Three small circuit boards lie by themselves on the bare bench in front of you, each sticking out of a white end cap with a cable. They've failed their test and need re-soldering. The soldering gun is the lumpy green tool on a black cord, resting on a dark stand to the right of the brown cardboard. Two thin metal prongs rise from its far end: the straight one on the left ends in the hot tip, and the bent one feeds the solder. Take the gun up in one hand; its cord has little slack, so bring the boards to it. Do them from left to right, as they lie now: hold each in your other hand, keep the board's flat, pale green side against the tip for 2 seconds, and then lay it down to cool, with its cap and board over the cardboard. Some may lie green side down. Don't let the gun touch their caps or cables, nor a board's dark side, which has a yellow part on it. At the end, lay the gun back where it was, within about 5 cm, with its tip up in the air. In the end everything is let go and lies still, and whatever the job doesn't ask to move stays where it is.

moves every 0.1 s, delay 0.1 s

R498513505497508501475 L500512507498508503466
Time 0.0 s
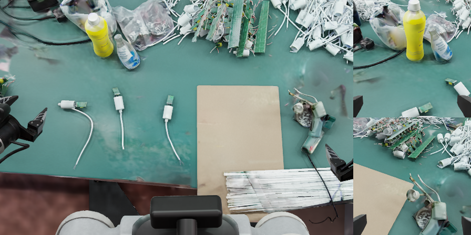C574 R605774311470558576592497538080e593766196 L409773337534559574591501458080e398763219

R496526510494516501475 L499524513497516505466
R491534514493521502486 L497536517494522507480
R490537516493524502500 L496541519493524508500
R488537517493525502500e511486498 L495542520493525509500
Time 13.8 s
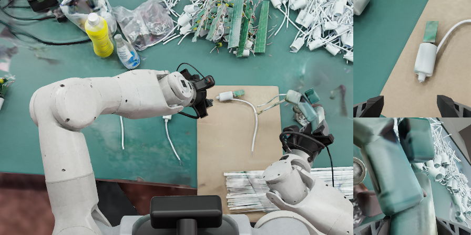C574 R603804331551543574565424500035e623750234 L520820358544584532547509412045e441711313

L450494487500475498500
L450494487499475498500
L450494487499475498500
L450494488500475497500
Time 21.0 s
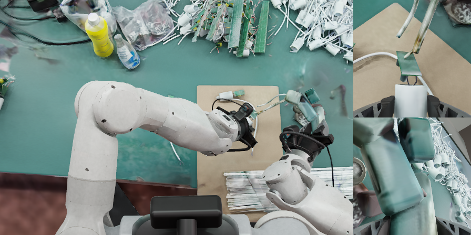C574 R603803331551543574565424500035e623750234 L554818335546582533567492426026e468710313

L501496504
L501497503
L501498503
L501498503
L501498503
L501498503
L501498503
L501498503
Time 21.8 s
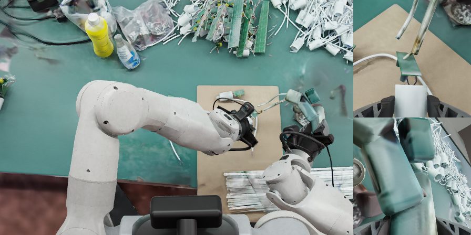C574 R603803331551543574565424499035e623750234 L554817335546582533567492426026e469709313

L500499502
hold
hold
hold
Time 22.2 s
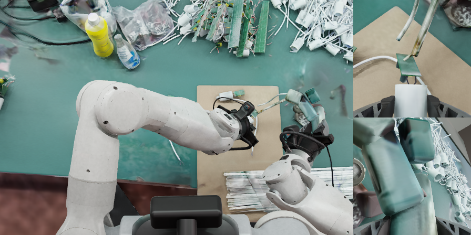C574 R603803331551543574565424499035e623750234 L554817335546582533567492426026e469709313

hold
hold
hold
hold
hold
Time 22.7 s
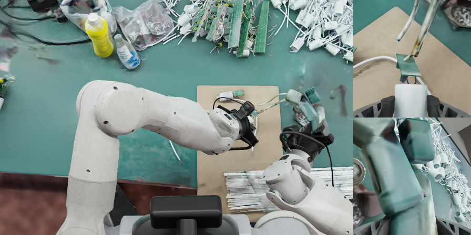C574 R603803331551543574565424500035e623750234 L554817335546582533567492426026e469709313

hold
hold
hold
hold
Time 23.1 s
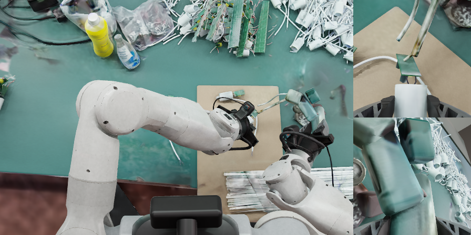C574 R603803331551543574565424500035e623750234 L554817335546582533567492426025e469709313

hold
hold
hold
hold
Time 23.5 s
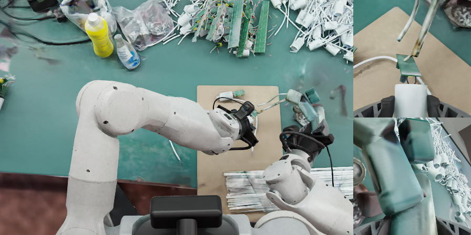C574 R603803331551543574565424500035e623750234 L554817335546582533567492426025e469709313

hold
hold
hold
hold
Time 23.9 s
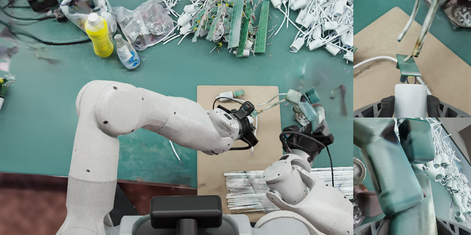C574 R603803331551543574565424500035e623750234 L554817335546582533567492426025e469709313

hold
hold
hold
hold
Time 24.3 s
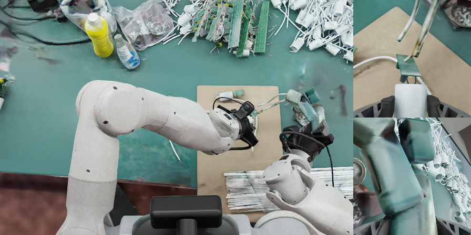C574 R603803331551543574565424500035e623750234 L554817335546582533567492426025e468709313

L485514501502500499490
L469527502504499499490
L465537506505497500490
L474537513508497499490
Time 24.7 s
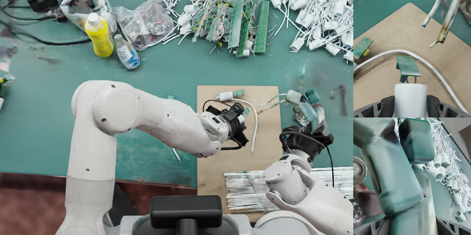C574 R602804331551544574565424500035e623750234 L546824339548578540569496427025e467712314

L485531509505498500490e512517502
L494526499e515513500
L501516496
L501513496
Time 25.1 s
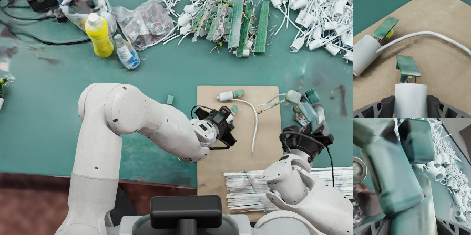C574 R602804331551544574565424500035e623750234 L541833343547576546570499429025e469717315

L502508495500501500517
L502504495500501500517
L502503495499501500514
L502503495
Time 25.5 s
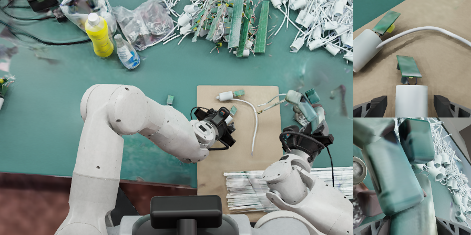C574 R602804331551544574565424500035e623750234 L541835343547575546570499429041e470719315

L502503495e506499499
L501503495e506499499
L502500498
hold
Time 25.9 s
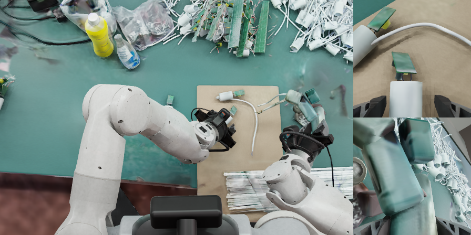C574 R603804331551543574565424500035e623750234 L542835342547576545570499429041e471719315

hold
hold
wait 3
L494485495500500500505
L488469489500500500505
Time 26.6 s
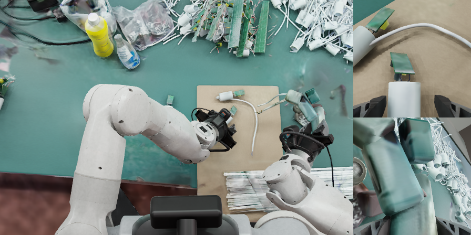C574 R603804331551543574565424500035e623750234 L541834340547576544569499428043e469715314

L472461491500494500500
L459461493499490501500
L447472496498485501500
L442482501498482501500
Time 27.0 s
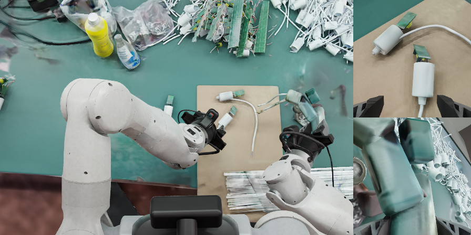C574 R603804331551543574565424500035e623750234 L526820337540577549578499438045e459704312

L438489501497481502500
L438489501498480502500e455491492
L444498503498479501500e462502496
L452509504496478501500
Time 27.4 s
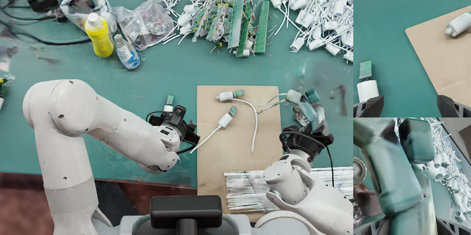C574 R603804331551543574565424500035e623750234 L502816339523580556593500463045e446700310

L471519506497483501500
L488523507498488500500
L496516503498494501500
L500506500
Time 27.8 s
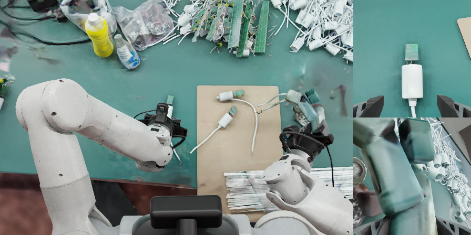C574 R603804331551543574565424500035e623750234 L493823341511582556598500481045e442704311

hold
hold
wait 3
L503514510
L506528520
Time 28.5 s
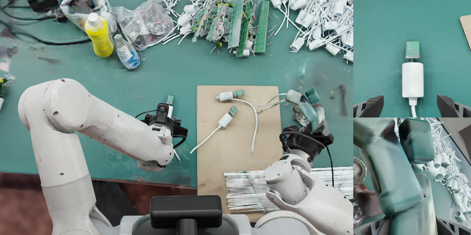C574 R603804331551543574565424500035e623750234 L494825343511582556598500481045e444708312

L504530520
L502526515500499500500
L501518510
L501512506
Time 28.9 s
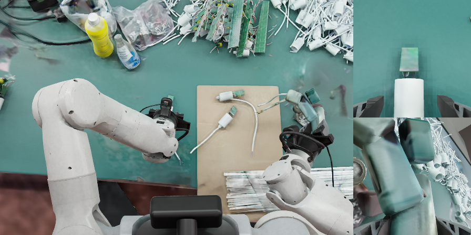C574 R603804331551543574565424500035e623750234 L496835349511582556598500482045e447715315

L500505504500500500460e509500501
L500502501500500500460e507497500
L499499502501500500469
L499499502501500500476
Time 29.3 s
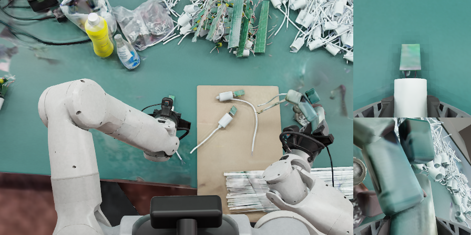C574 R603804331551543574565424500035e623750234 L496837350511582556598500482025e449716315

L499499502501500500476
L499499502500500500476
hold
hold
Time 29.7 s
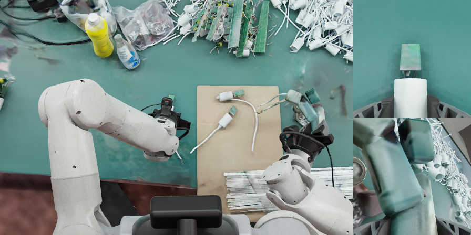C574 R603804331551543574565424500035e623750234 L496837350511582556598500481025e449715315

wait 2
L502482500
L504464500
L518452501501506500490
L529451499501511501490
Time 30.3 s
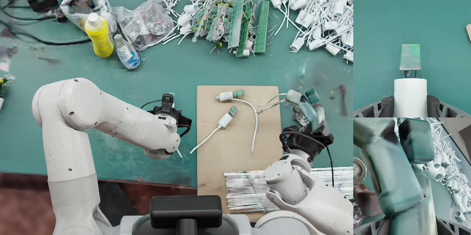C574 R603804331551543574565424500035e623750234 L499826350512582555598500479025e449709313

L542474498500517502490
L552498496500523503490
L554513495499525503490
L553518494499525503490e528518507
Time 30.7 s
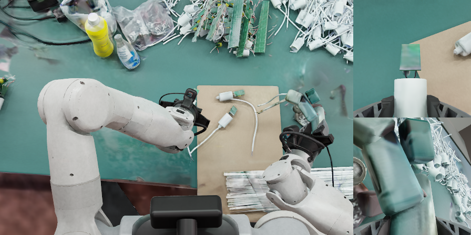C574 R603804331551543574565424500035e623750234 L518821349525583550587503451025e456704312

L551516494499524503490e527517505
L551514491498524503490
L549505490499524503490
L546499488499523503490
